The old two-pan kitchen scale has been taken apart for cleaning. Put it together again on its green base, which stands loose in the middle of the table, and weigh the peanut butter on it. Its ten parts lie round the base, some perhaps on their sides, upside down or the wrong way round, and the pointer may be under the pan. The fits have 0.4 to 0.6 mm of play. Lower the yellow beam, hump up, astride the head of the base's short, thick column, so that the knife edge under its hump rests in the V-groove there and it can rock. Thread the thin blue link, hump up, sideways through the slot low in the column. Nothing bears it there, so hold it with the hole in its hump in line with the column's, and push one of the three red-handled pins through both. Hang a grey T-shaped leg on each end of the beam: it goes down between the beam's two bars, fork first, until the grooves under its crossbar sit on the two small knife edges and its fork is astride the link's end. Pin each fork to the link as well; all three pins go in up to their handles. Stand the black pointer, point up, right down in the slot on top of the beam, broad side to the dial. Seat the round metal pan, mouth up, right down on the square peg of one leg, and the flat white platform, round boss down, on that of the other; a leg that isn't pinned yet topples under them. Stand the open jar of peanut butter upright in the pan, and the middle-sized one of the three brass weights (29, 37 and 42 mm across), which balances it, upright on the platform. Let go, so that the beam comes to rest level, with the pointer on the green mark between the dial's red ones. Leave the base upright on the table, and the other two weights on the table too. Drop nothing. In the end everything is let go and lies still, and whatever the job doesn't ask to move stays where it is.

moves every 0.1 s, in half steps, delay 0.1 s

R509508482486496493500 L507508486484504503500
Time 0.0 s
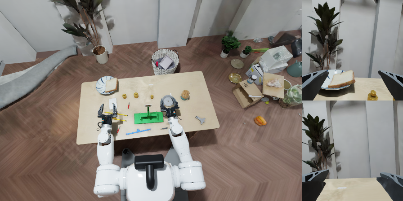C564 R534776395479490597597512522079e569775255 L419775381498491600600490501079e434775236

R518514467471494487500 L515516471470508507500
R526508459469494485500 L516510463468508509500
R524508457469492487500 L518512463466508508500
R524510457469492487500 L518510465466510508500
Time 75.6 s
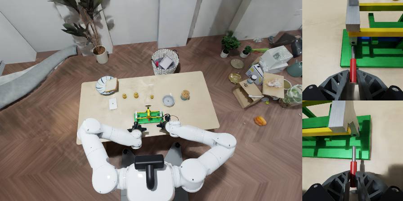C564 R525811351472587540596525511009e609725293 L474813349495577564600500508009e416713311

R493504516498506502492
R493506516500508502492
R493504512500506502492
R498502504
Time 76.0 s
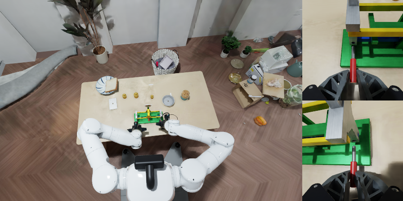C564 R524812353473587541596526507009e607726295 L474813349495577564600500508009e416713311

hold
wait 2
R498500508500500500509 L500498508500500500509
R497500514 L499498514
R497498516 L497498516
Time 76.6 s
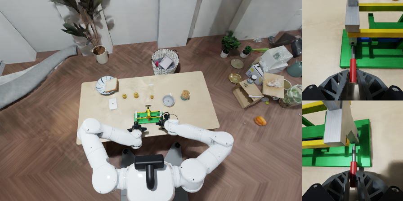C564 R523812354474588540596526506009e606727296 L474813350495577564600500508010e416713311

R497498514 L497498514
R497498514 L497498514
R497498514 L497498514
R497500514 L497498516
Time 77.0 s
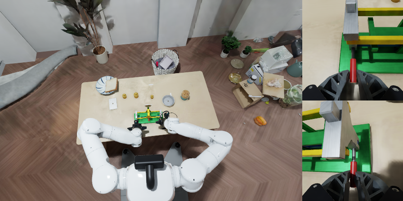C564 R523812357474588540596526506009e605727297 L474813353495577564600500508010e416713311

R497498514 L495500514
R500498508 L497498512
L498498506
L498498502
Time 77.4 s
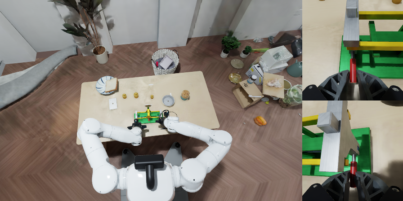C564 R523812359474588540596526506010e605727297 L474813355495577564600500508010e416713311

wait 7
R500500506 L500500506
R500500510 L500500510
R498500510 L499500514
R500500510 L499500514500502500500
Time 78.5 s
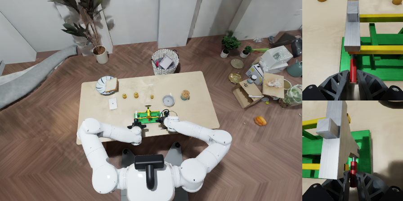C564 R523812360474587541596526506010e604727298 L473813356495577564600500508010e415712310

R500500510 L499500516
R499500512 L499498514
R500500506 L502498508
R500498504 L502498506
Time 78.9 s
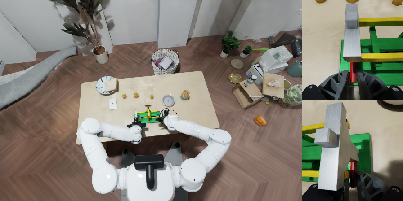C564 R523812362474588540596526506010e604727299 L473813358496577564600500507010e415712310

R500498504 L502498506
R500498504 L502498506
R500498504 L502498506
R500498504 L502498506
R500498504 L502498504
R500498504 L502498504
R500498504 L502498504
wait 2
R500498502500500500516 L500498502502500500516
R500500502500500500516 L500498502502500500516
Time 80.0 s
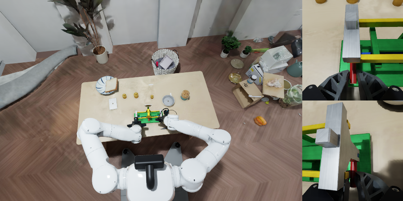C564 R523812363474587541596526506013e603727299 L473812359495576564600500507013e415712311

R500504494498498500510 L500504494498500500509
R500506490 L498504492
R500506492 L498504494
R500504494 L498502496
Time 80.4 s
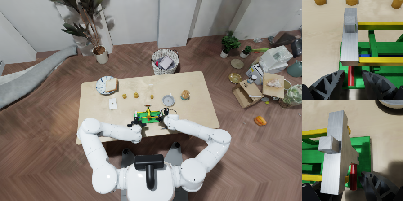C564 R523811363474587541596526506026e603727299 L474812359496576565600500507025e415712311

R500502496
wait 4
R507474484498498498500 L499478480
R515448471498496496500 L498456460
R511456476498486492518 L482452459498512500500
